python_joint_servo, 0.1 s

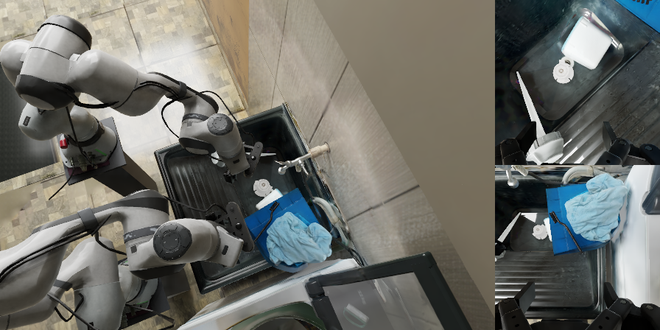R joints -10 -49 7 -160 8 128 -9, 369 -299 1183, 29 -1 -96, 0 -100 1, 88. L joints -41 18 6 -127 -7 152 13, 483 -51 963, 10 -11 -99, -68 -73 1, 83. Camera 377 -398 2134, 11 28 -95, 93 -37 0
right.servo_j([-0.169, -0.849, 0.128, -2.794, 0.145, 2.234, -0.156])
right.gripper.move(0.088)
left.servo_j([-0.721, 0.318, 0.106, -2.210, -0.130, 2.659, 0.226])
left.gripper.move(0.083)

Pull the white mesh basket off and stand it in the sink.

right.gripper.move(0.087)
left.servo_j([-0.744, 0.133, 0.129, -2.292, -0.062, 2.550, 0.143])
left.gripper.move(0.085)
